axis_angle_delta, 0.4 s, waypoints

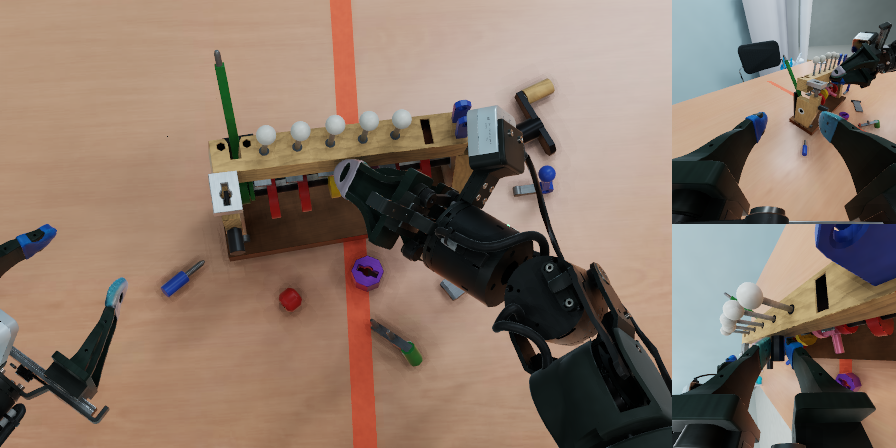R 323 -6 123, 64 68 -35, 6 -50 -87, 14. L 256 201 151, 78 -61 -10, -62 -78 -7, 59. Camera 40 25 918, 30 -2 -95, -6 -100 0

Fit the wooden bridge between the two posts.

right position: 0.2 -0.4 -0.4; rotation: -0.98 -0.20 -0.04 2.7; gripper: 0.0
left position: 0.0 0.0 0.0; rotation: -0.65 -0.23 -0.73 0.1; gripper: 6.0
